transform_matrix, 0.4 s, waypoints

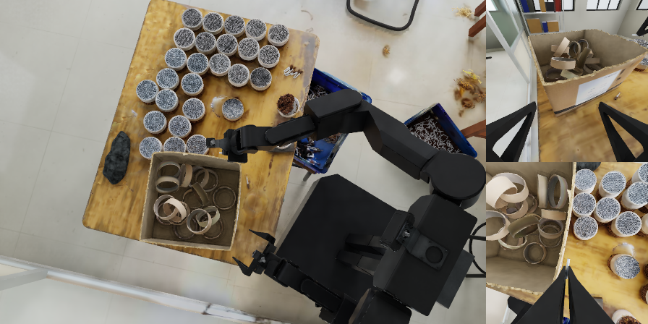R 577 9 191, 36 30 -88, 56 -83 -6, 3. L 366 231 137, 93 1 -37, 0 -100 -1, 99. Camera 405 178 1413, 9 -14 -99, -85 -53 0
right matrix: 0.747 0.558 0.361 0.577 0.472 -0.828 0.302 0.009 0.468 -0.056 -0.882 0.191; gripper: 0.003
left matrix: 0.366 0.003 0.931 0.366 -0.005 -1.000 0.006 0.231 0.931 -0.007 -0.366 0.137; gripper: 0.099

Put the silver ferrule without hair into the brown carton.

right matrix: 0.619 0.737 0.273 0.555 0.669 -0.676 0.309 0.107 0.412 -0.009 -0.911 0.206; gripper: 0.000
left matrix: 0.365 0.003 0.931 0.367 -0.005 -1.000 0.006 0.229 0.931 -0.007 -0.365 0.139
